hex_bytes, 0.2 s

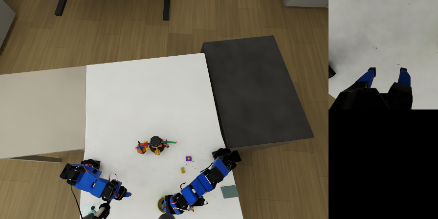R -6 823 -131, -37 90 -25, 5 -25 -97, 14. L -186 801 -75, 3 100 -2, 86 -4 -51, 45. Camera 894, -1 94 33, 100 1 0

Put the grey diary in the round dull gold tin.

82A8118277E77D6807FFF800800800800800800998
